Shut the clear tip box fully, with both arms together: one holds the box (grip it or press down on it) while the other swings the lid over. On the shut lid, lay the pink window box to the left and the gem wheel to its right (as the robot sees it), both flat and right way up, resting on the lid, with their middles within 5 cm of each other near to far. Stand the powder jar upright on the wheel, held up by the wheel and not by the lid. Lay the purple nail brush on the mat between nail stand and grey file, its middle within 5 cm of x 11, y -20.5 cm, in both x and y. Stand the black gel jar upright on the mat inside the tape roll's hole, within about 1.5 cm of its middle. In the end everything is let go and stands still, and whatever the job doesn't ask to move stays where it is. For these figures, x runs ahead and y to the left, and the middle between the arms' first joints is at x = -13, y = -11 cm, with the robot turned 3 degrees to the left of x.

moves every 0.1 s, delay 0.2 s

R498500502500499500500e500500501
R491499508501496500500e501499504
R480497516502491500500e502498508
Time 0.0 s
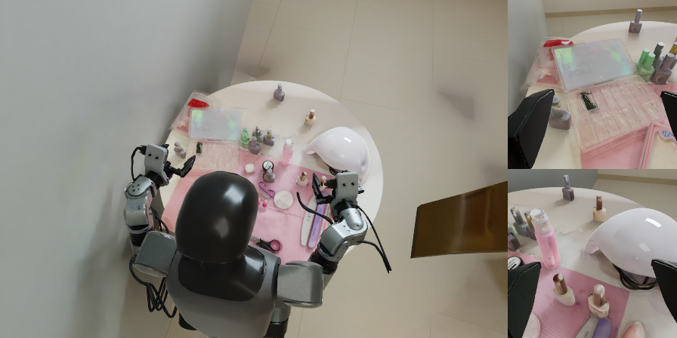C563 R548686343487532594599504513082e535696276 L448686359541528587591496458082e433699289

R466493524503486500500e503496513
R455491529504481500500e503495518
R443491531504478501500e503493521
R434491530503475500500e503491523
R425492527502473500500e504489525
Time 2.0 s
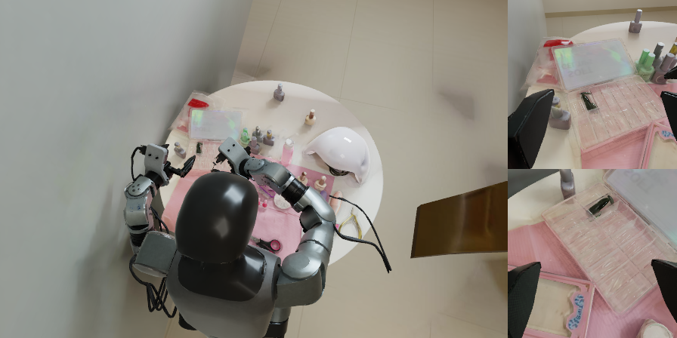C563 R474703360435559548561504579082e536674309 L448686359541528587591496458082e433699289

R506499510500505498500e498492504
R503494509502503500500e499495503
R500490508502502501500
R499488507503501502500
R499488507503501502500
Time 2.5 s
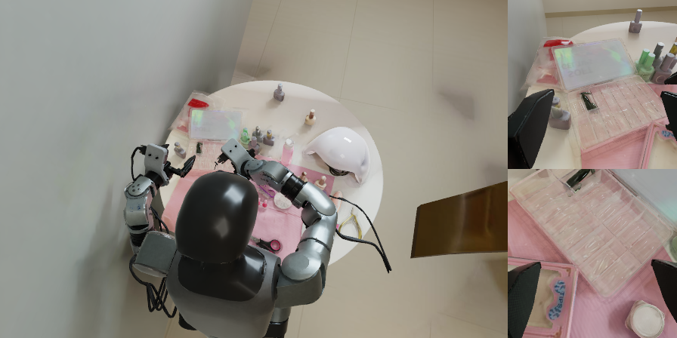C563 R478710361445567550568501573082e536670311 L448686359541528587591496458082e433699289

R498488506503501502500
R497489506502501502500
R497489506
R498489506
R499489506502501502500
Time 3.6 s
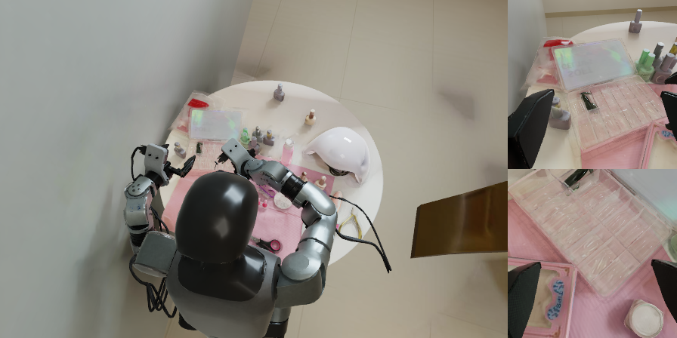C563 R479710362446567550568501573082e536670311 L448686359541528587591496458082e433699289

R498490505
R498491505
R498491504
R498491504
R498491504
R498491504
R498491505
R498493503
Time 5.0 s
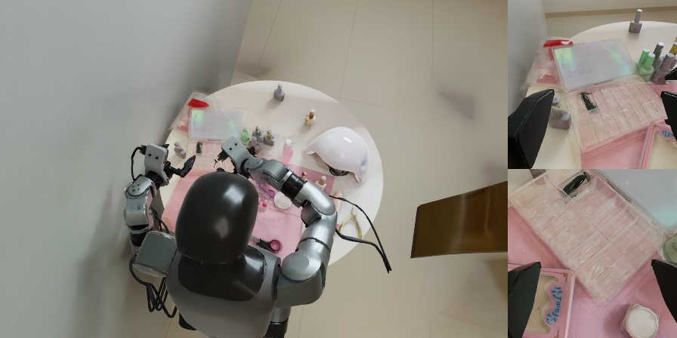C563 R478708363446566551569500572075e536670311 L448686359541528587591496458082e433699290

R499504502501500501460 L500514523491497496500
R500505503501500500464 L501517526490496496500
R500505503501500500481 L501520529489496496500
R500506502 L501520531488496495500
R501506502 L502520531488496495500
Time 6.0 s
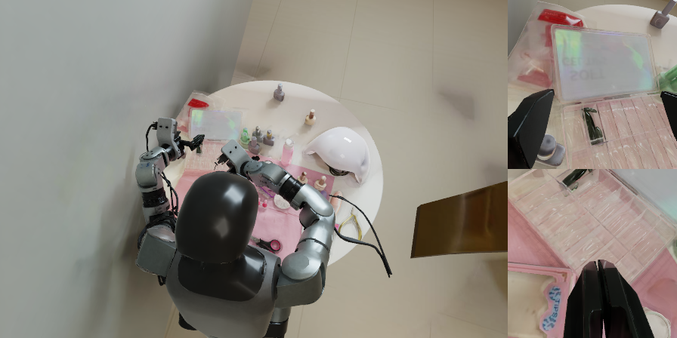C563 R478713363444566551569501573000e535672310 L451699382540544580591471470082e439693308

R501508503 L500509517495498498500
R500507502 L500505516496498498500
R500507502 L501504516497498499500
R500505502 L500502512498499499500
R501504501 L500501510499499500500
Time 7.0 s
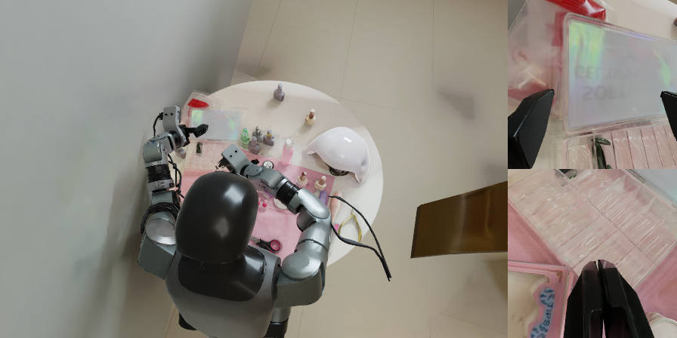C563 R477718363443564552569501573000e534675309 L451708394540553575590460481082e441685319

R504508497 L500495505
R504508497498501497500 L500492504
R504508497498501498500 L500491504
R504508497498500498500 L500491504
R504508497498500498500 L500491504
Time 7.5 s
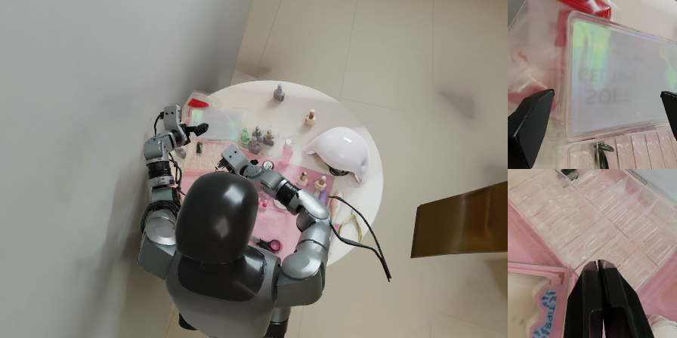C563 R476718363443563553569501573000e534675309 L451709395540555574589459482082e441684320

R505508497498500497500 L500491504
R505508498498501497500 L500493503
R505508497498501497500 L500496502
R505508497498501498500 L501498501
R504508497
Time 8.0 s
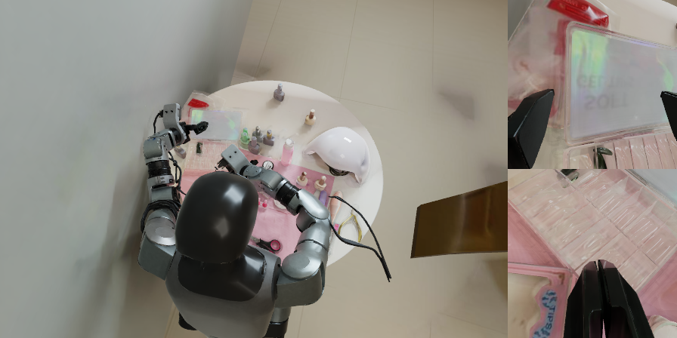C563 R476718363443563553569501573000e534675309 L451707396540554575590460481082e441683320

R504508497498500498500
R505508497498500497500
R505508497498500497500
R505508498498500497500
R505508498498500497500
R505508498498501497500
R505508498498501497500
R505508497498500497500
R505508497498500498500 L503503504
R505508497498500498500 L505507508
R505508498498501497500 L507511510
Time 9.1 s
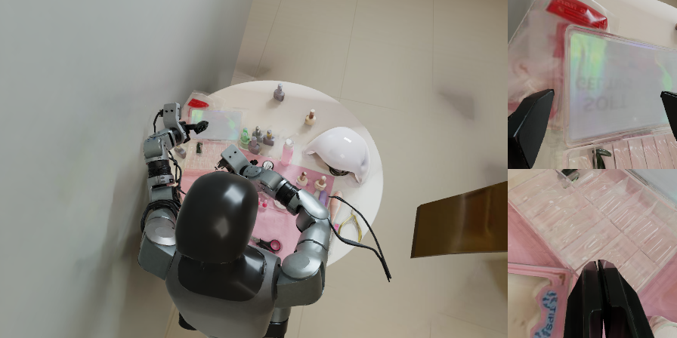C563 R476718363443563553569501573000e533675309 L452707396540553575590460481082e442683321

R506508498498501497500 L507513510
R506508497498501497500 L507512510
R505507497498500498500 L506513510
R505508497498500498500 L503510506
R505508497498500497500 L500506502
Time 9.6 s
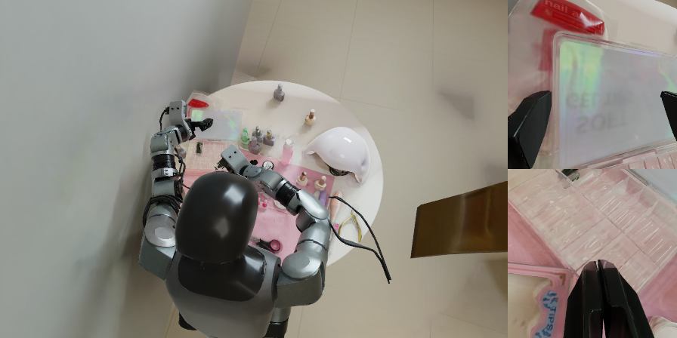C563 R476718363443563553569501573000e533675309 L455710401540553575589460481082e443679324

R506508498498501497500 L500496497502502502500
R506508498498501497500 L501488495506505504500
R505508498498501497500 L502483492511508507500
R505508497498500498500 L503482490514510510500
R505508497498500498500 L504479489515512511500
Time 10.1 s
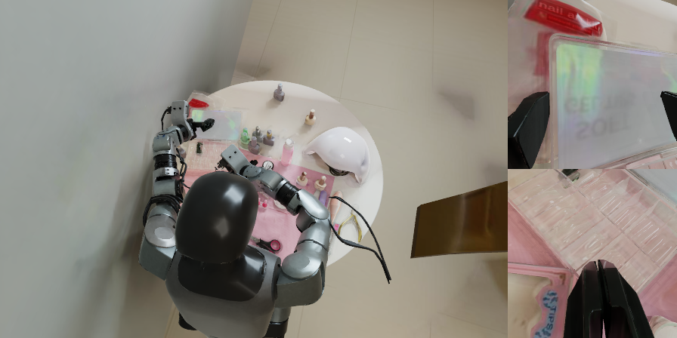C563 R476718363443563553569501573000e533675309 L455710401540551576590464477082e444680323

R505508497498500497500 L504479488516512512500
R506508498498501497500 L502479483516511511500
R505508498498501497500 L500479480516510511500
R505507497498500497500 L500480476514509508500
R505507497498500498500 L499482474513507506500
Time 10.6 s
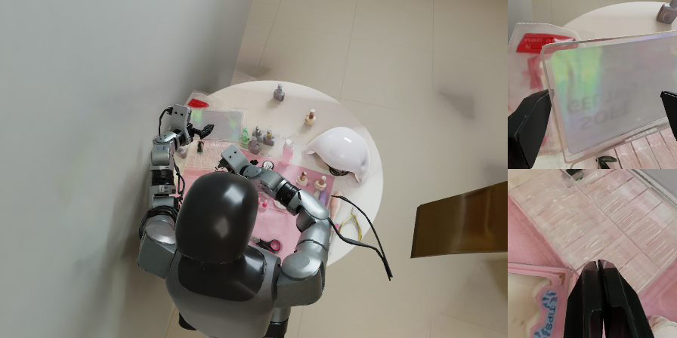C563 R476718363443562553569501573000e534675309 L456703394545542579589486457082e440688315

R504507497498500498500 L498488472510504503500
R505507498498500498500 L499492471507503500500
R505508497498500497500 L498498474505501500500
R505508497498500497500 L497503476503500501500
R505495497498501497500 L495504481505498507500
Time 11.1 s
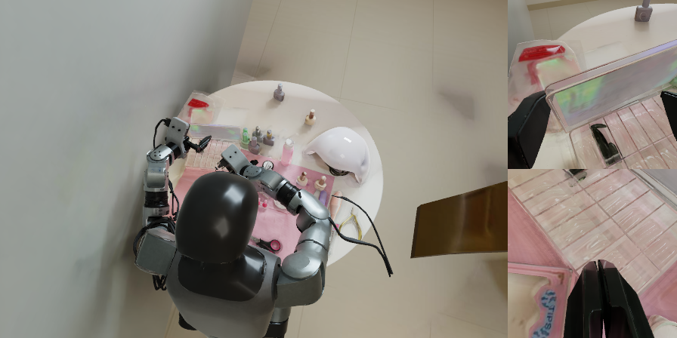C563 R476718363443563553569501573000e534675309 L456699383548534581586501448082e436695304

R504481497498501497500 L492503485507496512500
R502473491 L489504487508494515500
R497466488 L488505487508493515500
R495473478 L487507486506492512500
R495479471 L487509484504491509500
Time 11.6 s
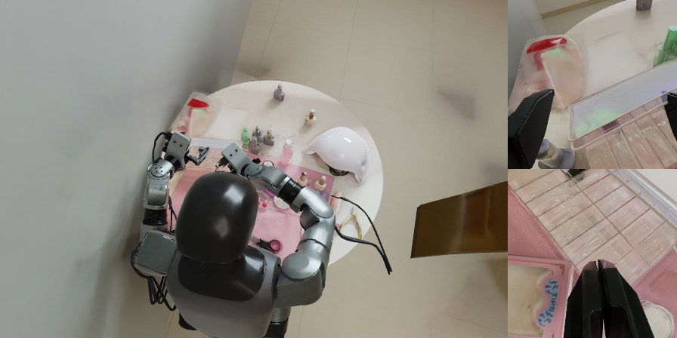C563 R479714361446566552569500572000e536673309 L454700375541533585586516452082e435698294

R495483467 L488512484502491506500
R496485468 L489513485501492505500
R496487478 L491510490501495503500
R498492489 L493512491500496502500
R499496497 L495515490500496502500
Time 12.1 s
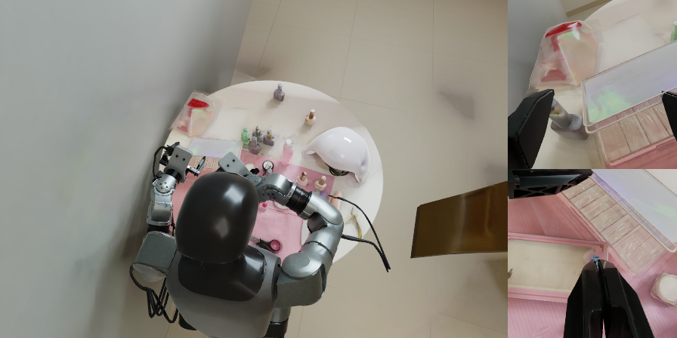C563 R477706349446566552569500572000e541674307 L451704369528532590589528463082e436700285

R500498500 L495515491499496501500
R500498501 L495512491499497501500
R500498501 L495511490498497501500
R500498501 L495512489498498501500
R500498501 L496508492
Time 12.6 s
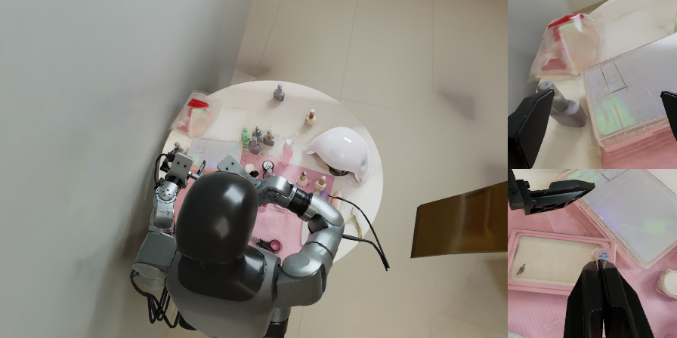C563 R477705347445566552569500573000e541674306 L451707366524531592590529467082e437701280

R500498501 L496507492
R500498501 L496508490
L496508488
L496506489
L496505492
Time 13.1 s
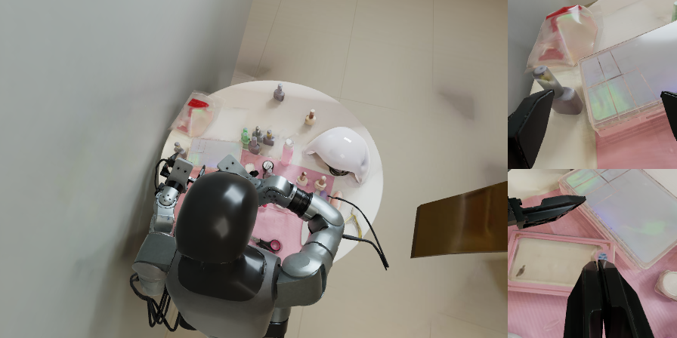C563 R477705347445565552569500572000e541674306 L450709363524531592590529467082e438701277

L496505494
L496505495
L496506495
L496506496
L496506496
L495506496
L495506496
L495506496
L496506496
L495506496
L496505497
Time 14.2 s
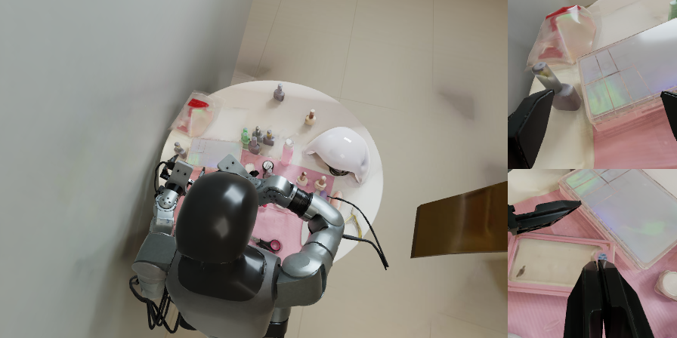C563 R477705347445565552569500572000e541674306 L450709362524530592590529467082e438700275

L496504497
L496504497
L496504497
L496504497
L496505497
L497505497
L498503498
L498503498
L498503498
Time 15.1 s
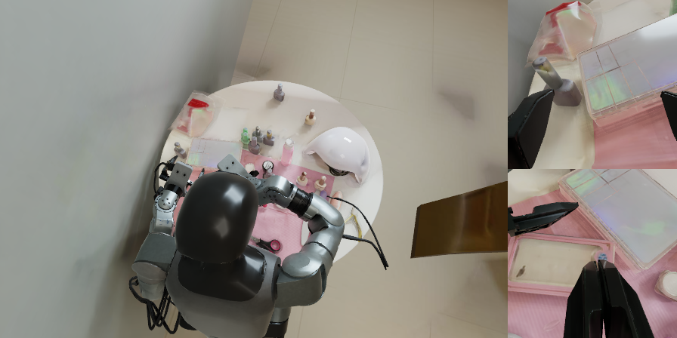C563 R477705347445565552569500572000e541674306 L450710361524531592590529467082e437700274

L498502498
L498502498
L498502498
L498503498
L498503499
R506501503497503499540 L501497497498501500500
R512502506494507498540 L503491495497502500500
R522503512490512495540 L509491491495506498500
R527502516489515494525 L514496489493509497500
R529503516487516493512 L518502486491512496500
R529503515486517494500 L520504485490513496500
R529503515486517494500 L521505484490514496500
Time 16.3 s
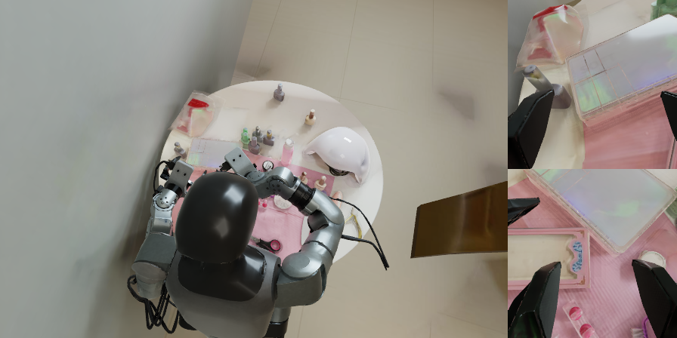C563 R485706351457574551579503561053e541672308 L453707358531536588587525458082e436700275

R529503515486517494500 L522506484490514495500
R529504515486517493500 L522507483490514495500
R528504514487516494500e485491510 L521506484491513495500
R520503509491511496500e487497506 L514505489493509497500
R519502508493509496500 L512504491494508498500
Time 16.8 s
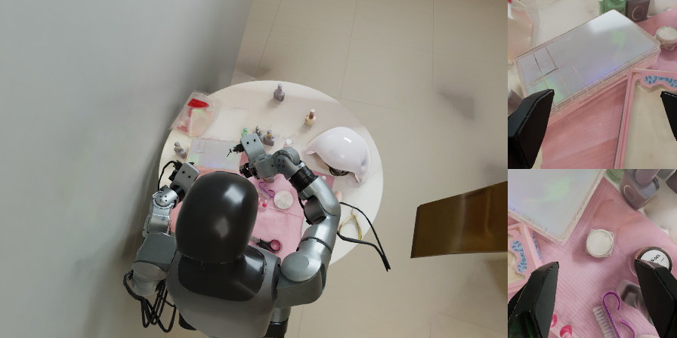C563 R497707358477587544592504539055e537666312 L462709352550545574578513439082e433699277

R520500510494509494500 L510504491495507498500
R517500509494509495500 L510504491495507498500
R515501507495508496500 L508503493496506498500
R512502505496505497500 L505503495496504499500
R509500505497504496500 L504504495496503499500
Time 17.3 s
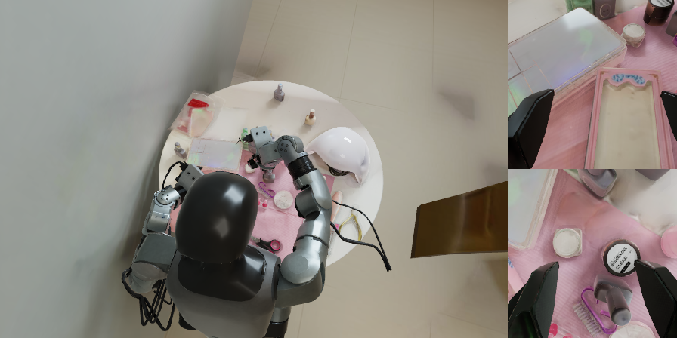C563 R503708361487593535597504524055e533663315 L467710349560548564570506429082e431698278

R510500505497504496500 L505504495496503499500
R510500504497504496500 L505503495497503499500
R511501505497504496500 L505503495497504499500
R509500504498503496500 L504503495497503499500
R509500503499502496500 L502503497497502499500
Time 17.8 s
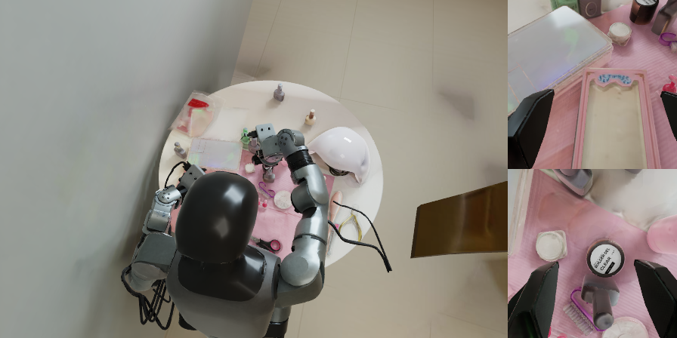C563 R507709363491595531598503518055e530659316 L470710347564549559567503426082e431698279

R506499502 L501502498
R504498502 L500502499
R503498502 L499502499
R503497502 L499502499
R503497503 L499502499
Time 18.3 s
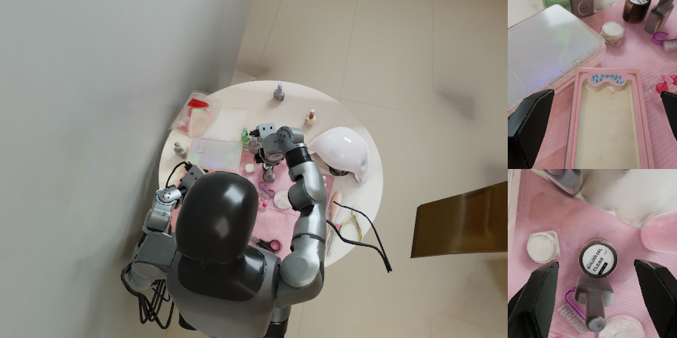C563 R508709363494596529599502515055e528658317 L471711346566550557565501424082e430698280

R503497502 L499502499
R503498502 L499502499
R502498502 L499502499
R503498502
R503498502
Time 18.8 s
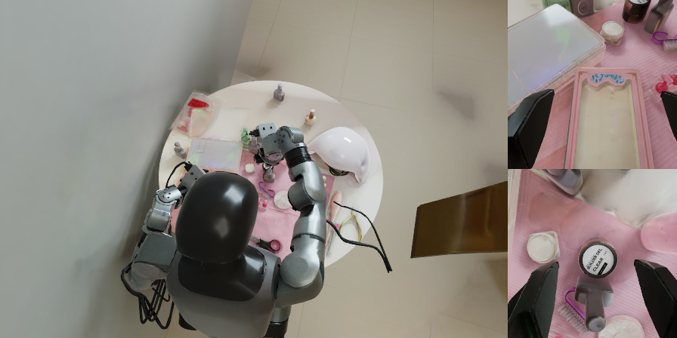C563 R508709363494596529599502515055e528658317 L471711346566550556565500424082e430698280

R502498502
R503498502
R503498502
R503498502
R503498502
R503498502
R503498502
R503498502
R503498502
R502498502
R502498502
R501499501
hold
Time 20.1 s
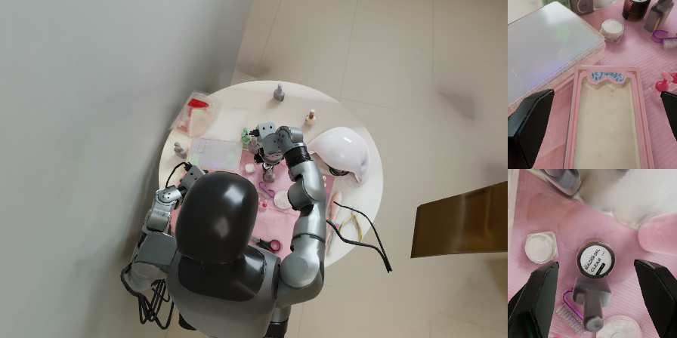C563 R509709364495596529599500516055e528657317 L470711346566550556565500424082e430698280

hold
R500508499 L501509499500501500500
R500517498 L501519498500502500500
R500522498 L502523497
R500522499 L502522499
R500518499 L502517500
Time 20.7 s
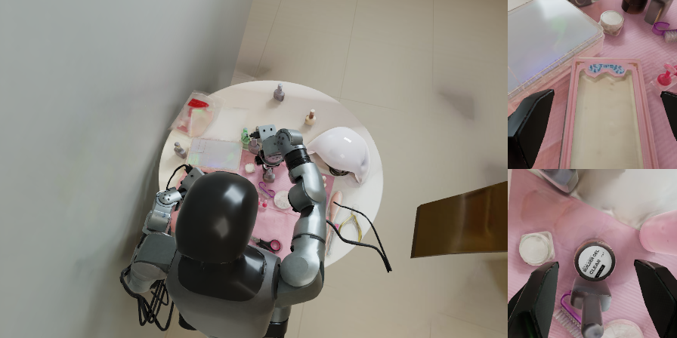C563 R509712363495596529599500515055e528659317 L470715345567550555564499423082e430698278

R501515499 L501514500
R500509500500500500460 L501508500501500500460
R500505500500500500460 L501504500501500500460
R501503499499500500460 L501502500500500500460
R501503499500500500465 L501502499500500500460
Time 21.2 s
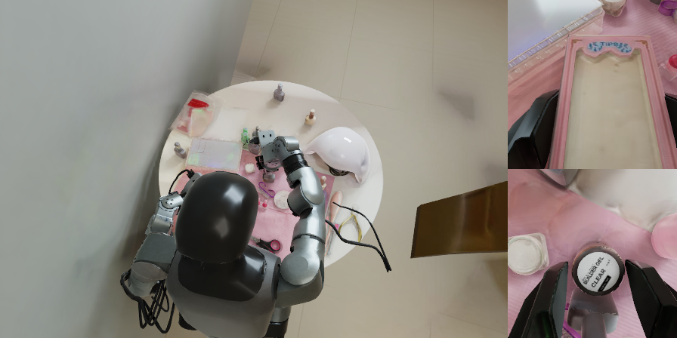C563 R509718363495595530599500516039e528662316 L471721345567550555563500423069e431698276

R502503499500500500465 L501502499499500500460
R501503499500500500465 L501503499
R501495498 L501495499
R501487498 L501486499
R499474498 L500472500
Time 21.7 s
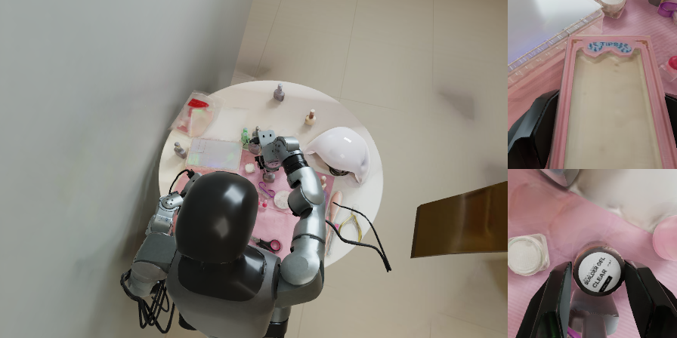C563 R509718363495595530599500516036e528662316 L471721345567549555563500423069e431698276

R496464499 L501461501
R496473499 L501472500
R496487498 L501487499
R497497499 L501498499
R498497500 L501498500
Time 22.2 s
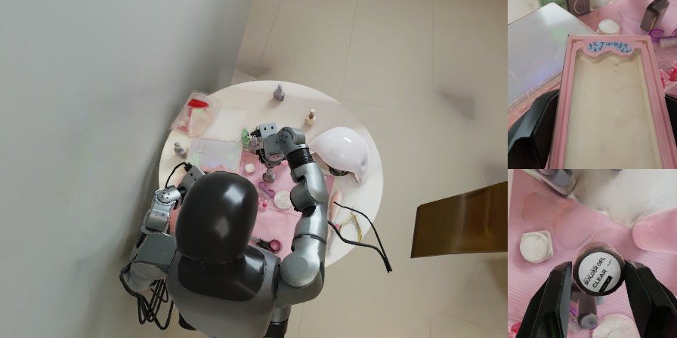C563 R510709363496595530599499515036e530658317 L470711345567550555563500423069e430698279

R498498500 L501498501
R498498500 L501498501
R498498501
R498498500 L501498501
R499498500 L501498501
hold
R498499500
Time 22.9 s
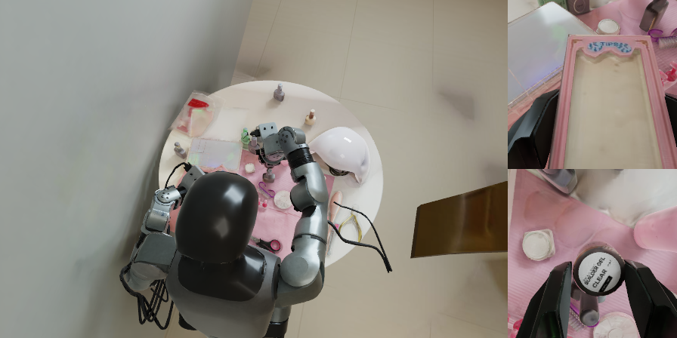C563 R509708363496595530599500516036e529658317 L470711345567550555564499423069e430698280

R498499500
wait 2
R492495501500495500490 L499499503500498500490
R485491503500490500490 L498499506500496500490
R480489502500484499490 L497498508500495500490
R480491499499481498490 L496499508500495500490
R484494492499479498490 L495499509500494501490
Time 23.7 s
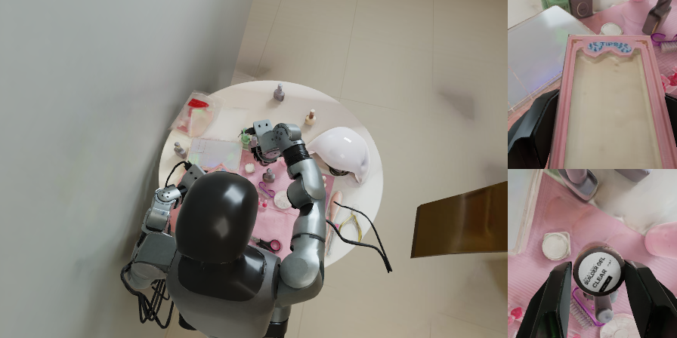C563 R504705364491595530597502524036e527655317 L470710346566550556565500424069e430698281

R488497487499478497490 L495499509500494501490
R490499481500477498490 L494498511500493501490
R489500478500476498490 L494498513500492500490
R489500476500476499490e517495497 L493498514500491500490
R489501475499476499490e515491497 L492499514499491501490
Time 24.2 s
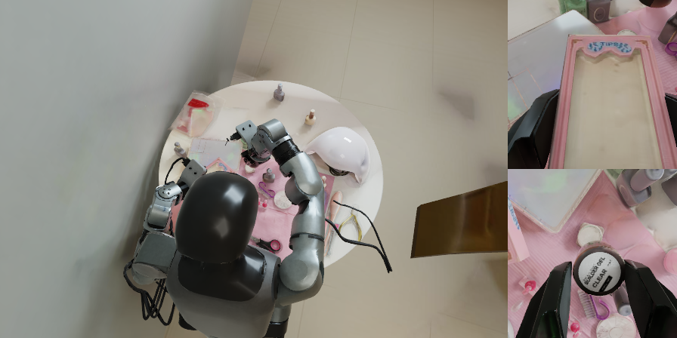C563 R497702359483595525584501554036e526651318 L469708350561549562571500429069e432699284

R489503473498476500490 L492499514499491501490
R486503472499475501490 L492499515499491501490
R488501475500476500490 L492499514499490501490
R490500476501476500490 L492499514499490501490
R490500477501477500490 L492499514499491501490
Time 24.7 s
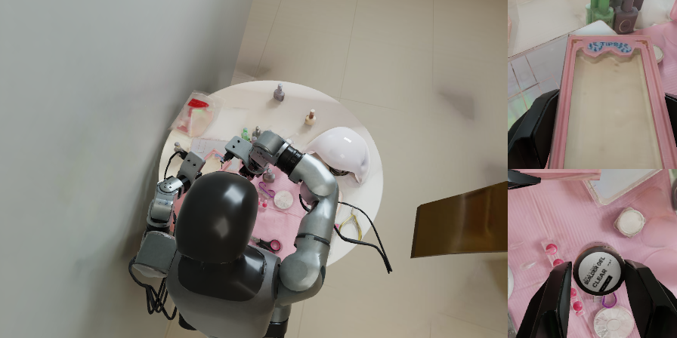C563 R493702348475596516559502581036e532648317 L467706357553549569579500439069e435700288

R490499477501477501490 L492499514499491501490
R489500477501477501490e504490498 L493499514499491500490
R490501477501476501490e503490498 L493499514499491500490
R489503476501476501490 L492499515500491501490
R489505476500477501490 L492500515500491501490
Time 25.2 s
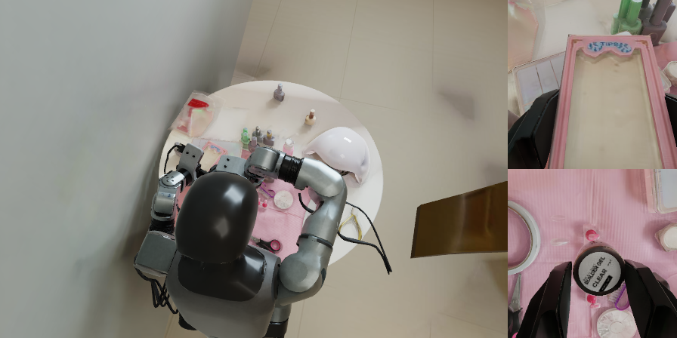C563 R490702337471595507527502596036e535646316 L464705363544549575586500449069e438700293

R489505477501477501490 L493499514500491501490
R489505478501477501490 L493499514499491501490
R488507477501476501490 L494501513499491501490
R488509477501476501490 L494505512499492501490
R487510477501477501490 L495507511500493500490
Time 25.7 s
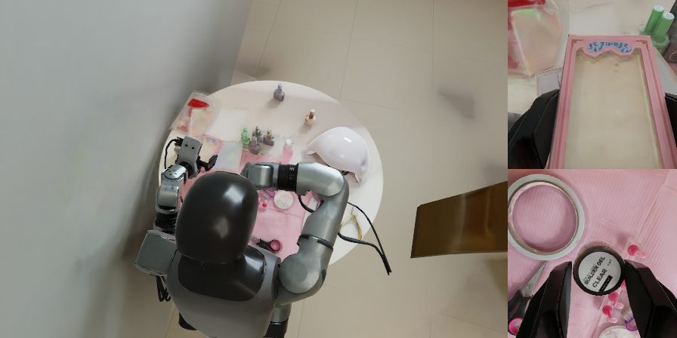C563 R486704326470595495492503600036e535644315 L462704369534549580592500461069e442700298

R487510477501477501490 L495506512501493501490
R487511477501477501490 L496505513501494501490
R489512479501478501490 L496504512501494501490
R492508486501485501490 L497503509501496501490
R494510493501491501490 L499507505
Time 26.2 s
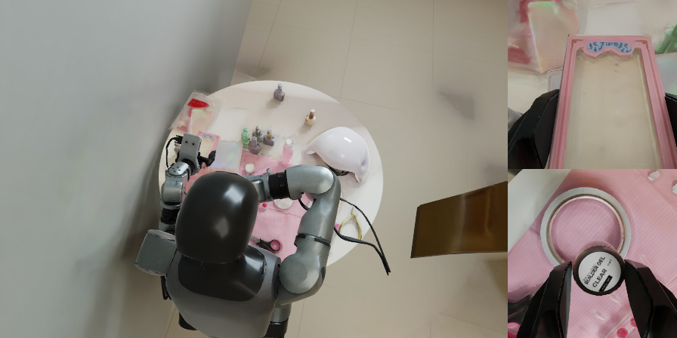C563 R481709314474595484457503590036e531645317 L460707373526550583596500471069e445700299

R496512496501495501490 L500510503
R496514497501496502490 L501512502
R497512499501497501490 L501511502
R496510500 L502509502
R496508500 L502507501
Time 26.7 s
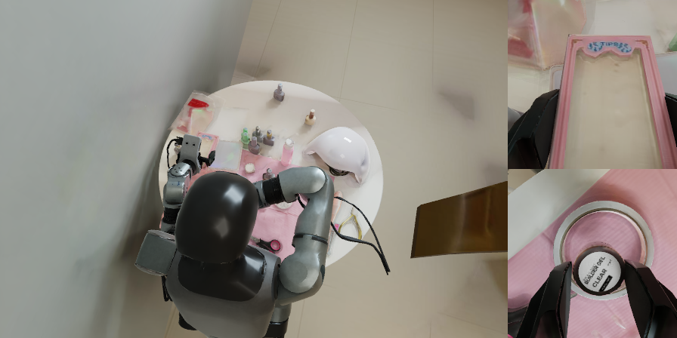C563 R480714310476595481445503583036e529648317 L459711375523550583596500473069e447700298

R497508501 L502507501
R497508501 L502507500
R497507501 L502507500
R497505501 L503504501
R497504501 L503503501
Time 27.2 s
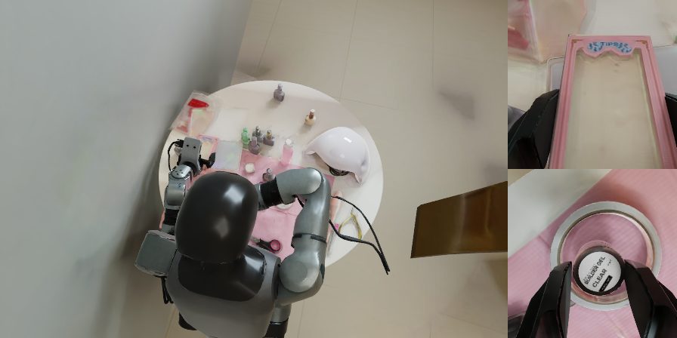C563 R480717310477595481444503583036e528650318 L458714375523550584596500474069e447701296

R497503501 L503502500
R497502501 L502501500
R497501501500500502515 L502501500499500500514
R497501500500500502515 L502502500499500500512
R498501500499500502513 L503502500499501501509
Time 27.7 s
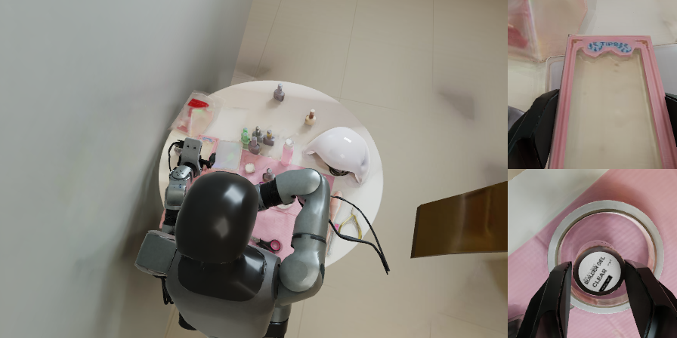C563 R479718310477595481444502583036e527651318 L458715375523549584596500474069e447701296

R498501501 L503500500
R498501501 L503499500
R498501501 L502499501
R498501500 L502499501
R498501500 L502499501
